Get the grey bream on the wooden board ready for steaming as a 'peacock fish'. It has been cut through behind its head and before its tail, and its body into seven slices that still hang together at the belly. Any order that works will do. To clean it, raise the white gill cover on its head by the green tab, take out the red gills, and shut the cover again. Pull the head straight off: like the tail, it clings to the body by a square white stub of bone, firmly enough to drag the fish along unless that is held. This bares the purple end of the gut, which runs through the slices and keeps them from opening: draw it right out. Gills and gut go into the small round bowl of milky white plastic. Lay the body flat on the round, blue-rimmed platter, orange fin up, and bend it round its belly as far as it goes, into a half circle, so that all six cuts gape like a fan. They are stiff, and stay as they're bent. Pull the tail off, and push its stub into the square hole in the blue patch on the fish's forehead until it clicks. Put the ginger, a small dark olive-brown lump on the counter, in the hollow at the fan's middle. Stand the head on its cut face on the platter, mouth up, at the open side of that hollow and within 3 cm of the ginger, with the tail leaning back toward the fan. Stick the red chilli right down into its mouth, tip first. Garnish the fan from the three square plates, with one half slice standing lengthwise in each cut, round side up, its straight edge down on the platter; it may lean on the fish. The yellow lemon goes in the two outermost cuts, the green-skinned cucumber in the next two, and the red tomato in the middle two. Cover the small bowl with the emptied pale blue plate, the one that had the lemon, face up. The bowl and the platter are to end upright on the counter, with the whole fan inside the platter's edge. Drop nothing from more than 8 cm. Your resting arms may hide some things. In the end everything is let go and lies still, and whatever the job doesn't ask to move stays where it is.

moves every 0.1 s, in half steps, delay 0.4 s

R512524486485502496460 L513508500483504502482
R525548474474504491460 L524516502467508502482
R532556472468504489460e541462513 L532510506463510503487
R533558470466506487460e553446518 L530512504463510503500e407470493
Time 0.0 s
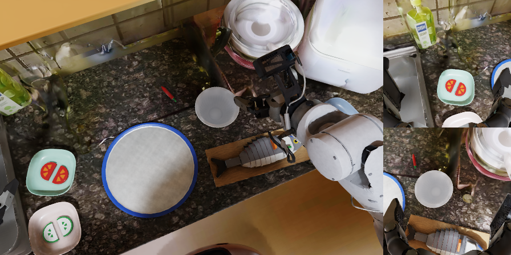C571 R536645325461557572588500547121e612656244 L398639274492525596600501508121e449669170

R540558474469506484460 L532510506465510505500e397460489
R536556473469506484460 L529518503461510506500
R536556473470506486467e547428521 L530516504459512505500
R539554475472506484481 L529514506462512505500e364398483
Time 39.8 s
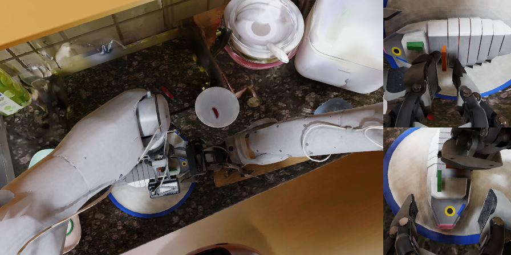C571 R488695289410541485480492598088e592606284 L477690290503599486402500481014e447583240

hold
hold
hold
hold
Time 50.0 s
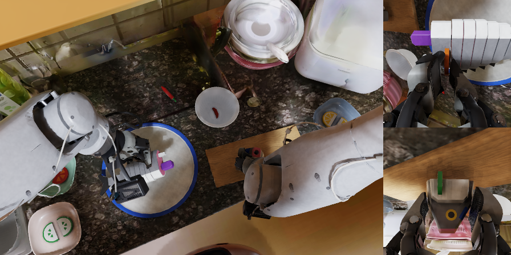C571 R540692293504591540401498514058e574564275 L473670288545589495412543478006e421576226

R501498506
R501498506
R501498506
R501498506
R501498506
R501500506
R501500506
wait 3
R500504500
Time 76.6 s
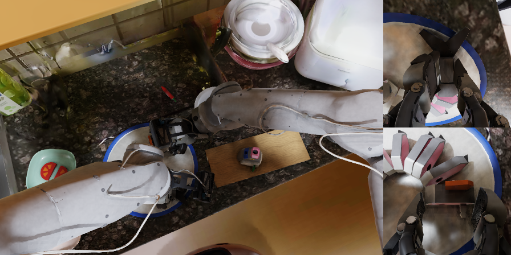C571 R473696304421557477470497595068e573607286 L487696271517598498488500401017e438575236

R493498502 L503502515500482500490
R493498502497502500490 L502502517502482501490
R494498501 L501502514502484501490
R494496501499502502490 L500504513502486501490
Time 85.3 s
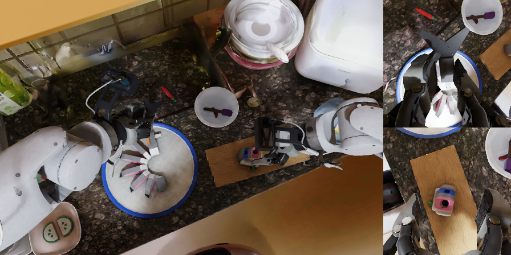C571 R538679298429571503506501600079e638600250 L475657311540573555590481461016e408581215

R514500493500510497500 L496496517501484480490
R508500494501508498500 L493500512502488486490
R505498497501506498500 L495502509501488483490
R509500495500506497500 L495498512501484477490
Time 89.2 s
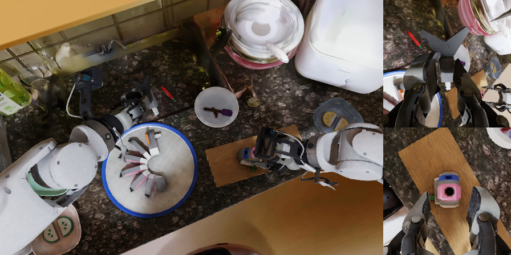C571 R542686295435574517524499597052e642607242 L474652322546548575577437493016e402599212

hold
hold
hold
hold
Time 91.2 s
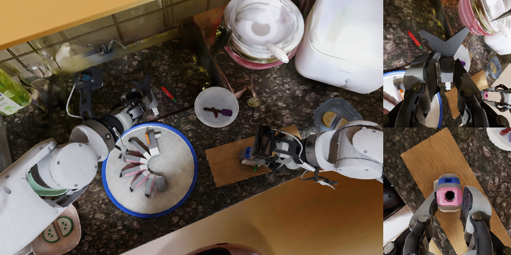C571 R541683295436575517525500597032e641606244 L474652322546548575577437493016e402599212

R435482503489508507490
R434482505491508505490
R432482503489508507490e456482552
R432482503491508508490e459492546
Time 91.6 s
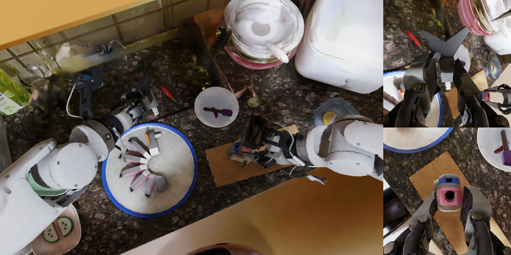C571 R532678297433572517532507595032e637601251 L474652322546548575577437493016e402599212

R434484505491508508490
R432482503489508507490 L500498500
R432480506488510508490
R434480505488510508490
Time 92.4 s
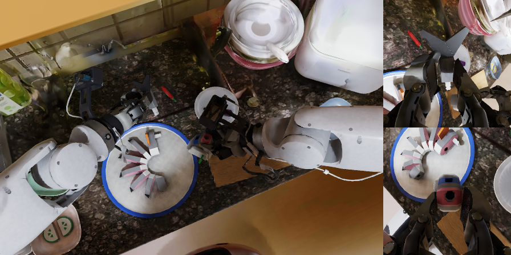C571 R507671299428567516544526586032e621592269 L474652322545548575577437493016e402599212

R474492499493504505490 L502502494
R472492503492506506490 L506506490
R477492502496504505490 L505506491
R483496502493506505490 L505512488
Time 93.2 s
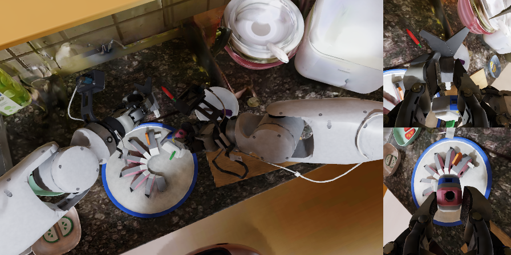C571 R491666301424563515550543575032e611595276 L475653321546548575577437493016e402599211

R486494501493506505490 L505512488
R487494503493506505490 L505510488
R486494501492506506490 L505510488
R486496501492506506490 L505510488
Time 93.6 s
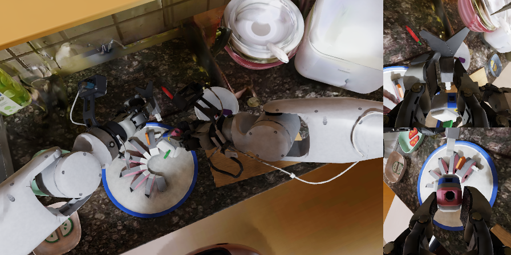C571 R489666301422561515552549570032e609596277 L475654319546547575577437493016e402600211

R490496502495504503490 L502508494
R494496501 L501506498
hold
hold
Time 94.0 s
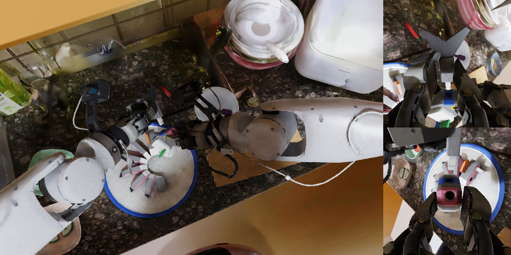C571 R487665301421559515553555564032e608597278 L477655317546548575577437493016e401600210

hold
hold
hold
hold
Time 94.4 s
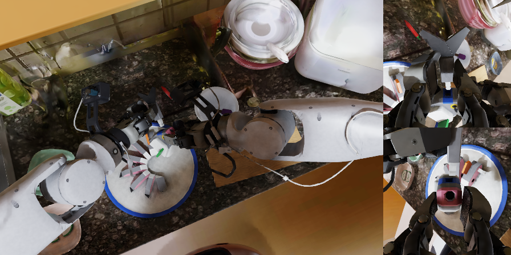C571 R486665301420558515554557563032e608597278 L477656316546548575577437493016e401600210

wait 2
L497498495
L493496489
L492496491
L497494497
L500494500
L500496500
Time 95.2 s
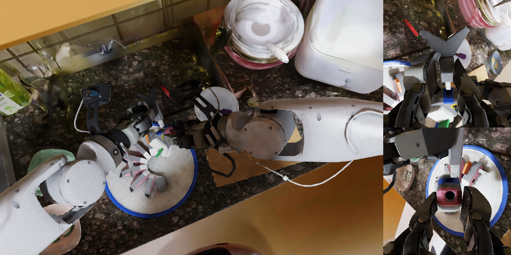C571 R486664301420558515553557563032e608597278 L477656316546548575577437493016e401601209

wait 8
L502500494
L506502490
L506506490
L505510488
L502512491
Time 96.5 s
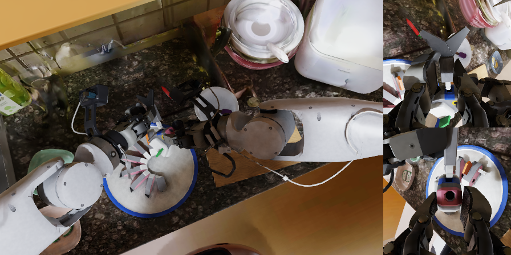C571 R486664301420558515553557563032e608597278 L476656315546548575577437493016e400600208

L505514488
L507516485
L507516485
L510520482
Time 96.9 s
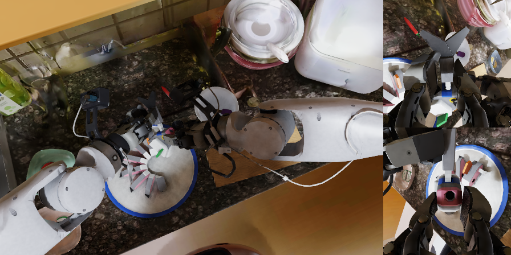C571 R486664301420559515553557563032e608597278 L477655313545547576577437493016e400600208

R501498506 L512522479
R501498506 L512522479
R499496507 L514522477494504501490
R499494510 L516524474494504501490
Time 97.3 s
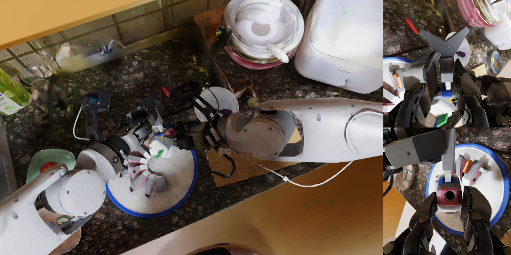C571 R486665301420559515553557563032e608597278 L477656313545546577577437493016e400601207

R501494511 L516524477494504501490
R500494513 L500500500500500500490
R500492513 L500500500
R500492513
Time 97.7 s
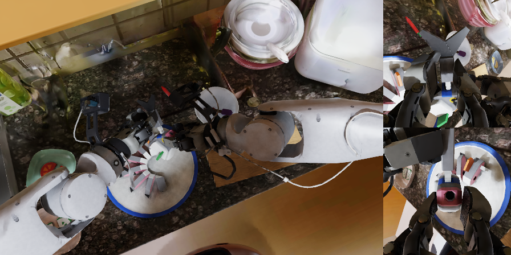C571 R486665300421559514553557563032e608597278 L477656312544546577578438493016e399601207

R501494511 L503504497
R501494511 L503504497
R501494511 L502502501
R501494511 L498498506
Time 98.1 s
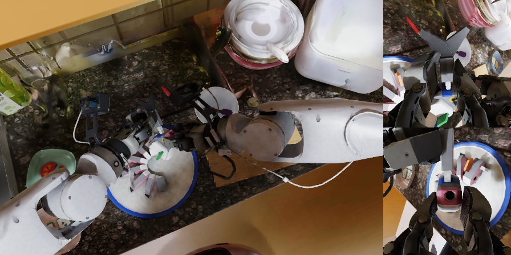C571 R486665300420559514553557563032e608597278 L476656312544546577578438493016e399601206

R499494510 L498498506
R499496504 L499498507
L498498509
L499496507
L497494510
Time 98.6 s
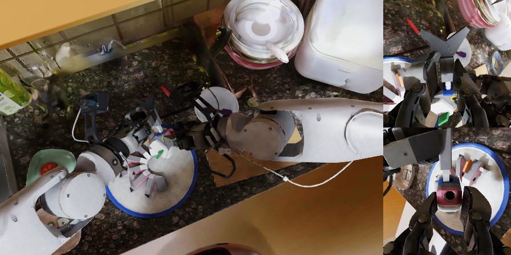C571 R486665301420559515553557563032e608597278 L476655313544546577578438493016e399601207

R501502498 L497492513
R501502498 L497492510
R501502498 L501496506
R501502496
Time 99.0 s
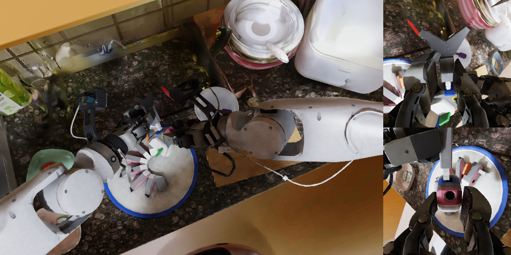C571 R485664302420558516553557563032e608597278 L475655314544546577578438493016e399600207

R501502496
R501502496
R501502496
R501502496
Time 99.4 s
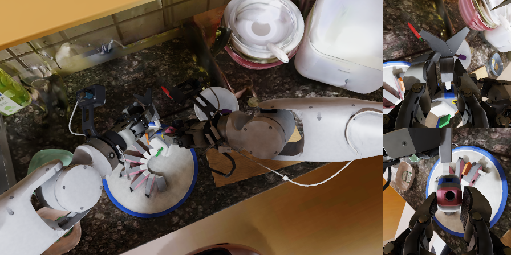C571 R486664302420558516554557563032e608597278 L475654315544546577578438493016e400600207

R500502497
hold
hold
hold
L500502500497500497490
L499502502493502496490
hold
L497498503
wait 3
L503502500
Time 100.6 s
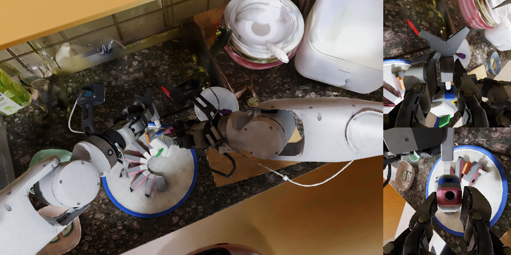C571 R486664301420558515553557563032e608597278 L475655315545548575577436494016e400600208

L505504497
L504504495
L501506496
L500506497
L498506499
L498506499
L500506497
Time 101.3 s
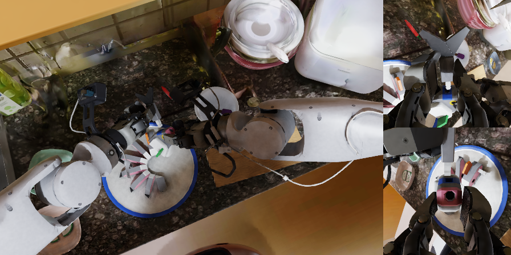C571 R486664301420558515553557563032e608597278 L476654315546547575577436494016e400600208

L500506497
L500506497
L500506497
L500506497
L498504499
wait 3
L501504496
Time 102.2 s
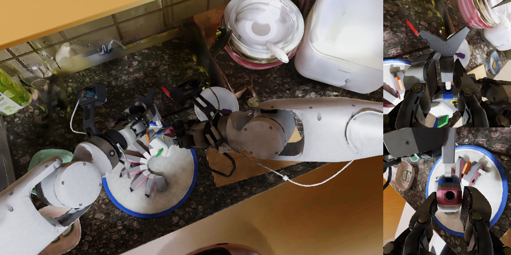C571 R486664301420558515553557563032e608597278 L476655315546548575577436494016e400600208

L504508493
L505508488
L505508488
L505508488
L506510487
L507510485
L511512483
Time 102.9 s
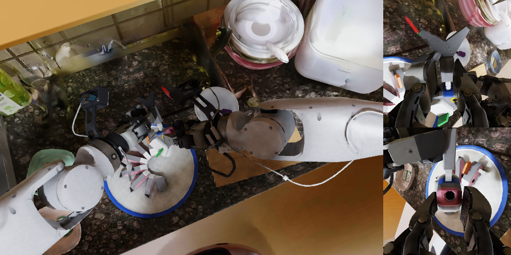C571 R486664301420558515553557563032e608597278 L476656314545548575577436494016e400600208

R501498506 L514514480
R500498503 L511512483
L506508487
L508510484
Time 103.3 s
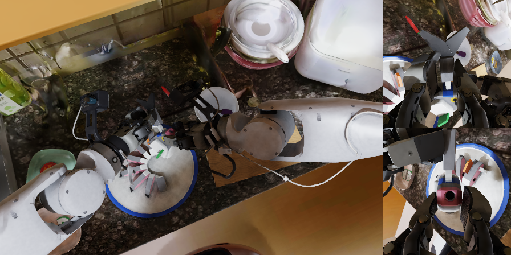C571 R486665301420559515553557563032e608597278 L476657312545547576577436494015e399601207

L507508488
L506506492
L505506494
L505506494
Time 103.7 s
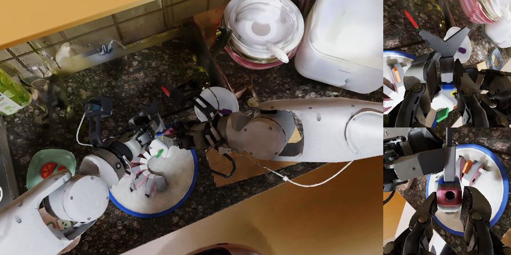C571 R486665301420559515553557563032e608597278 L478658310545547576577436494015e399602207

L505506494
L505506494
L505506494
L505506494
L503502497498500499526
L502500501498500499526
L496496499500500500521
L490488497502500501505
L478476479
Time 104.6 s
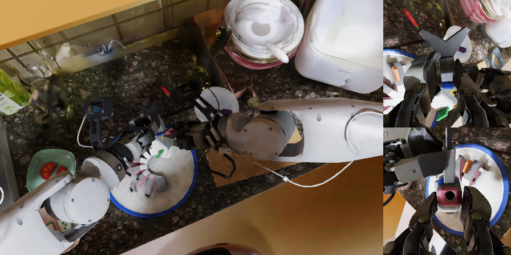C571 R486665301420559515553557563032e608597278 L478659309545547576577436494017e399602206

L470466467
R501502498 L467472467505504509500
R503502497501498498490 L471482476506510518500
R511504499504496498490 L474490484508516528500
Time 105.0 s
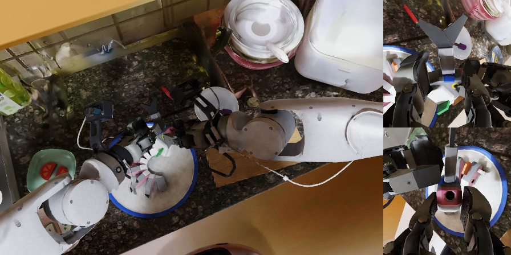C571 R486664302420558516554557563033e608597278 L478659307546548575577436494040e398601205

R523506498505496497490 L475492489510518532500
R537510497507494495490 L476494491510520532500
R546512494511490493490 L476494491512520533500
R552514497511490493490 L476494491512520533500e496488486
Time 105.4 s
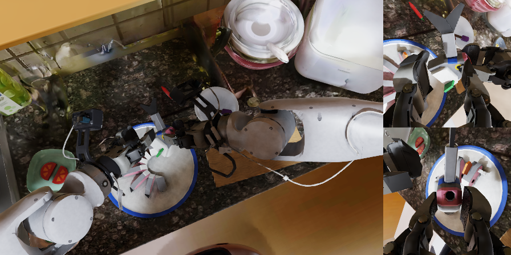C571 R486664301420558515553556564033e609597278 L473656300546551573582443488040e395597197

R552514497511492493490 L479494491510520532500e496490486
R554514498512492492490 L478494492510520532500
R554514495511490493490 L479494491512520533500
R554514495511490493490e543516468 L478494489510522532500
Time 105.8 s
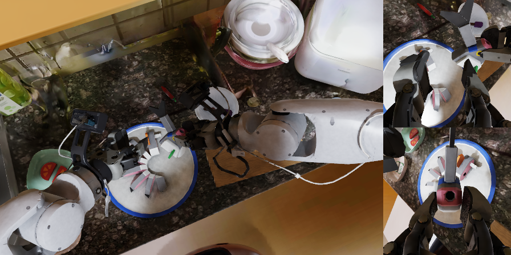C571 R492666301421560515551550569033e612596276 L469656298544557570589462474040e394593195

R554514495511490493490e542518465 L478496489508524530500
R552514494509492495490 L475494492510524529500
R554516495509492495490 L476496491508526528500
R554514495509490495490 L475496489508526528500
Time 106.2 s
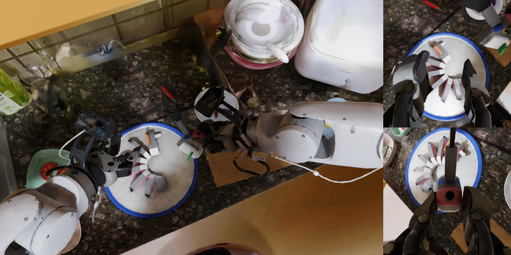C571 R503668301424563515548540578033e621596270 L465657294540563566589489457040e394590193

R552512497509490495490 L474496491508526528500e497496485
R552512497511492493490 L474496491508526528500e496498486
R552514497511492493490 L475494492508524528500
R551512495509490495490 L476496491507524529500
